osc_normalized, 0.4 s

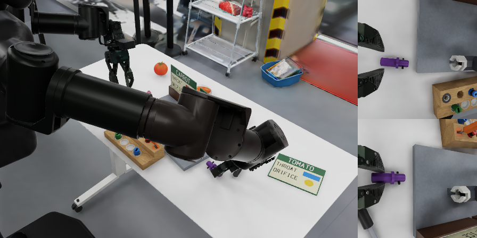R 453 -324 18, 2 52 -85, 99 -12 -4, 21. L 477 212 53, -13 -35 -93, -99 12 10, 35. Camera -183 -805 890, 53 56 -64, 73 -69 1

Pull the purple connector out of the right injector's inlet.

[0.002, -0.002, 0.000, 0.000, 0.000, 0.000, 0.24, 0.000, 0.000, 0.000, 0.000, 0.000, 0.000, 0.24]
